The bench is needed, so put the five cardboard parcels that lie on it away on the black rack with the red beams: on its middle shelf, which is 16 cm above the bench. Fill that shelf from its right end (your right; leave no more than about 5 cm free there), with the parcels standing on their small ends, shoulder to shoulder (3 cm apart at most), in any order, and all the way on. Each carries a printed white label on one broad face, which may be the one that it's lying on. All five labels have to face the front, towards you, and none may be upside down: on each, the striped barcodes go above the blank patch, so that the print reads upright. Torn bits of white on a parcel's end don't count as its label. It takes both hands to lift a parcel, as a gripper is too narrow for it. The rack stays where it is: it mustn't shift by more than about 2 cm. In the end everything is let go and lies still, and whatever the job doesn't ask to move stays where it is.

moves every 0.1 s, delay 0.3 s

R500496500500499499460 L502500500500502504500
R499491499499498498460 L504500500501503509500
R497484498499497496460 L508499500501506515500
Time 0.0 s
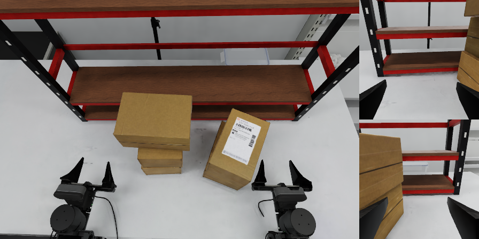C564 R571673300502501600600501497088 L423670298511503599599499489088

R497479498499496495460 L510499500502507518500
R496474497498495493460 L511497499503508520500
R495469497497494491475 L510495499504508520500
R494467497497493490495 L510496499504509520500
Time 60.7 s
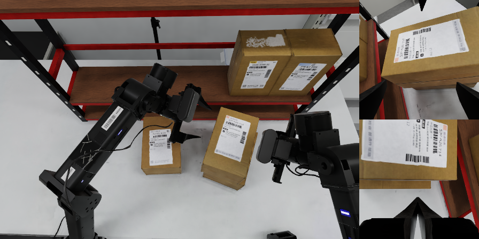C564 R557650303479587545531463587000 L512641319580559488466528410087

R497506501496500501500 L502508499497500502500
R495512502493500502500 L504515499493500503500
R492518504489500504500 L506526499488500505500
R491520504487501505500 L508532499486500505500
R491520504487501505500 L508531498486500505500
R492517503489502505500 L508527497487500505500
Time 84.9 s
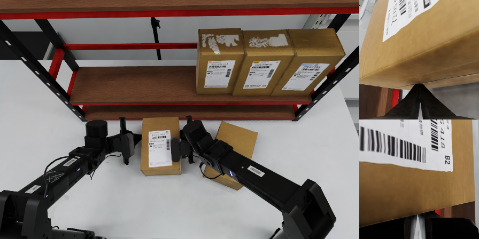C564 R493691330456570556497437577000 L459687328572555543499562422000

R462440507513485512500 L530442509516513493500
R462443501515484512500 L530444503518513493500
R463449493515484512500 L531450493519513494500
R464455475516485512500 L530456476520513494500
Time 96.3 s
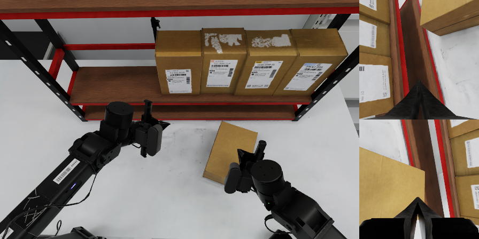C564 R540659305479556580520422560000 L484649322570558543482572433000

R511513488495502501500 L516511489
R510513488495502501500 L517512490499501500500
R513515485494502501500 L522515488499502499500
R515517483493501501500 L525519484498503499500
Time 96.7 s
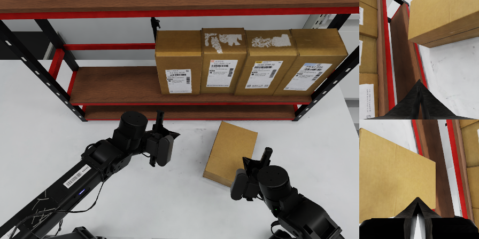C564 R545664299479562576523428565000 L493655314571560537478569431000

R510513488495501501500 L517512490499501499500
R508511490496501500500 L514509493499501499500
R508510491496501500500 L513509494
R508510491496501501500 L513510494499501500500
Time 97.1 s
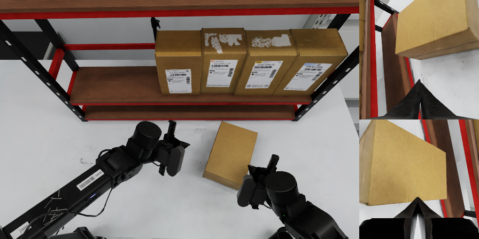C564 R549668293479566572525433570000 L500661308573560531474567431000

R506509492497500501500 L511507496
R505507493498500500500 L509506497
R505506495 L507504498500499499500
R505506496498500499500 L506505499
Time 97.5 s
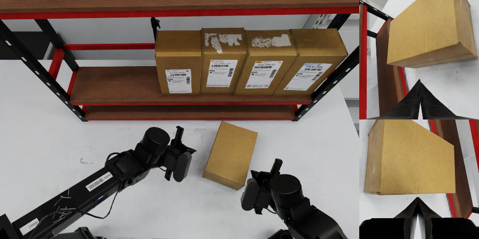C564 R551671290479569569527436572000 L505664305574561528472566430000

R504506496 L506504499500500500500
R504505496 L506505498
R504505496499500499500 L506504498
R503505497 L504502500
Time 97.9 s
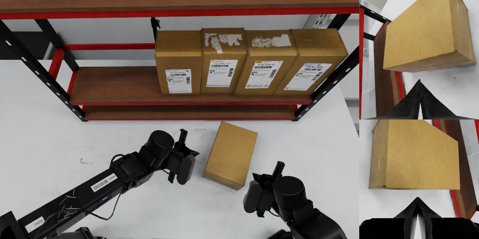C564 R553673288479571567528439574000 L508666303575561527471566430000

R502504498 L502502502
R501503499 L501501503
R501502499 L500501502
R502502499 L500500502
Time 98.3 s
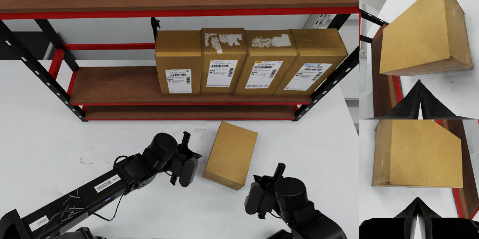C564 R554674287479572566528439575000 L509667302575561525470565431000

R502502500 L500500502
R501502500 L501500502
hold
hold
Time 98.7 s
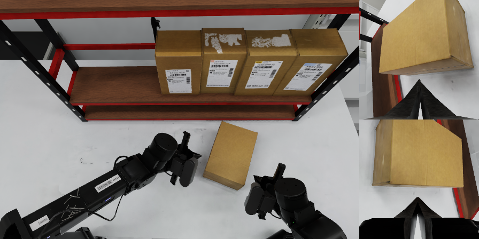C564 R554674287479572566528440575000 L509668302575561526471565430000

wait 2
R500507501502501500500 L502510499501502498500
R499515501504501499500 L505519498503503496500
R496523502506501498500 L508528497505504495500
R493525504508501498500 L511529497507505493500
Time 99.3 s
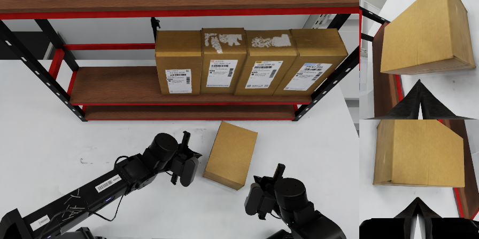C564 R554675287479572566527440575000 L509668302575561527472566430000

R496515504506502499500 L509517498506504494500
R496512505506502500500 L509513499506504494500
R493517505507502500500 L511516499506504494500
R487511505505500502500 L515511491503506495500
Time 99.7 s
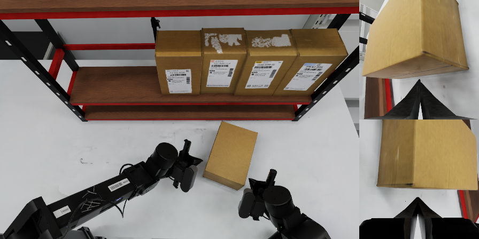C564 R552685287481569570524434571000 L511680301578556527473570434000

R481497506503499506500 L519496486502507495500
R476488506503496510500 L522485480501511493500
R469483504503491514500 L526482473499515491500
R470473504505491514500 L525471475501515490500
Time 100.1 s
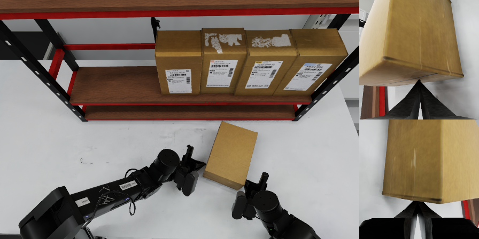C564 R549690288481565573522430568000 L514686300582551526474574438000

R472464505506491513500 L525461477503515489500
R472451502508492512500 L523447474507515487500
R472442499510492512500 L521437471510515486500
R472443494510493512500 L519436466511515487500
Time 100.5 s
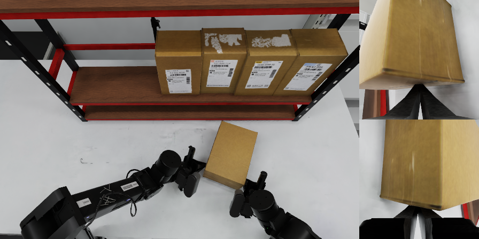C564 R549689289484565574523429567000 L515685299582550526474575439000

R472446490509494511500 L518439461510516487500
R475449498509493510500 L521443468512517487500
R479452507510492509500 L525446476514518488500
R482461516510491509500 L529458485512518489500
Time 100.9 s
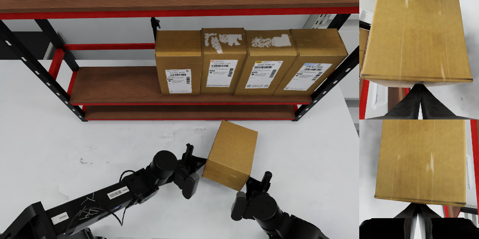C564 R548675288485558580519422560000 L515671299584543534479583448000

R482468522510490510500 L530466490509518490500
R479474525509487511500 L530473494507518490500
R477478526509485510500 L530478495507518491500
R477482528509483508500 L532483496507518492500
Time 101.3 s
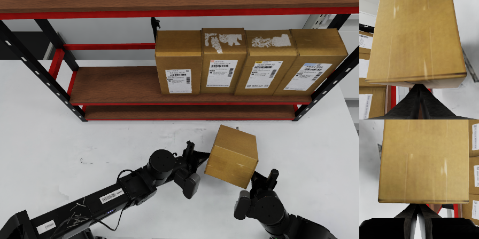C564 R550664291489551585516416552000 L517660301586534538482590460000

R476486529509482507500 L533487498507518493500
R475491527508481507500 L532492495506519494500
R472495522507480507500 L531495490505519495500
R470497516505479506500 L529498483504519496500
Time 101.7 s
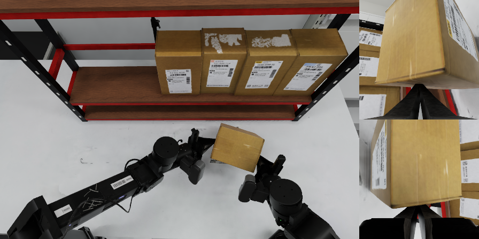C564 R555660301492544589517412545000 L520656310587527541486593467000

R466484508505479507500 L526484475503519495500
R464472502505480508500 L524470468503520494500
R463474498505480508500 L523472465503520494500
R464475498506481509500 L522474465503520494500
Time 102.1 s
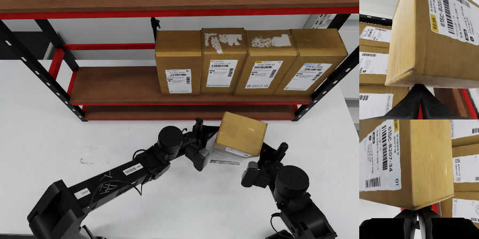C564 R559659311493537593516409538000 L524656320588521544490596475000

R463478499506481509500 L522476466504520494500
R464478499506481510500 L522477466504519493500
R464478499506481510500 L523476466504519493500
R464478499507481510500 L523476466504519493500
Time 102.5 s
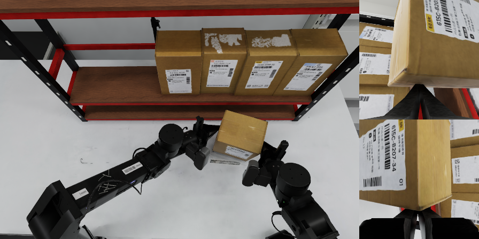C564 R559658311493539592514409539000 L525655321588522543489596474000

R464478500507481510500 L523476466504519493500
R464478500506481510500 L523476466504519493500
R464478500506481510500 L523477466504519493500
R464478499507481510500 L523476466504519493500
R464478499507481510500 L523476466504519493500
R464478499507481510500 L523477466504519493500
R464479500506481509500 L523477466504519493500
